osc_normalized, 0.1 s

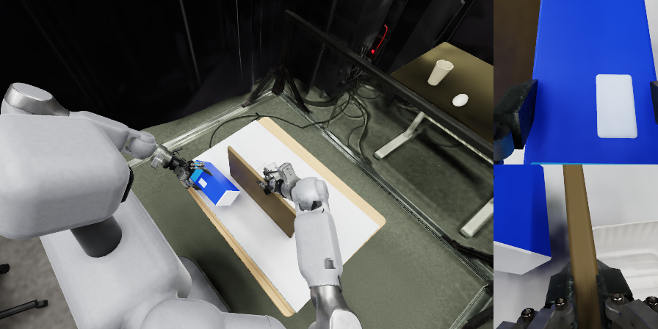R 479 58 192, 1 71 -70, 100 0 1, 16. L 340 212 124, 46 -68 -57, -79 -3 -61, 71. Camera 100 -319 1100, 36 43 -83, 77 -64 0

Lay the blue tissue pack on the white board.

[-0.001, 0.001, 0.003, 0.000, 0.000, 0.000, 1.00, -0.030, -0.086, -0.018, 0.008, -0.112, -0.009, -0.35]
